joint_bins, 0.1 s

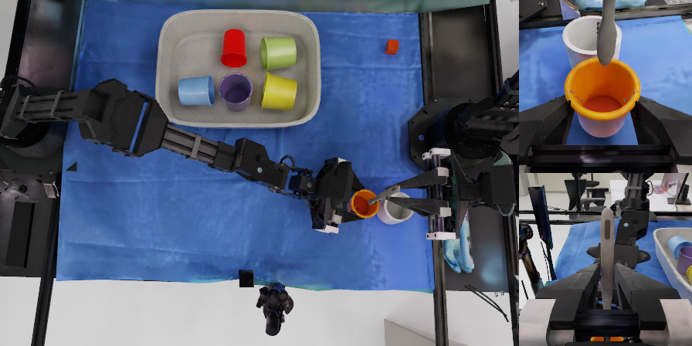R joints 87 -18 68 90 -87 -39, -154 -256 223, 1 100 -1, 100 -1 1, 11. L joints -12 53 -23 1 -6 -2, -151 -244 45, -18 -88 -43, -98 20 1, 48. Camera -270 -28 896, 21 0 -98, 2 -100 0

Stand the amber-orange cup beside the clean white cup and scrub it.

128 128 128 128 128 128 0 128 129 128 130 126 126 16
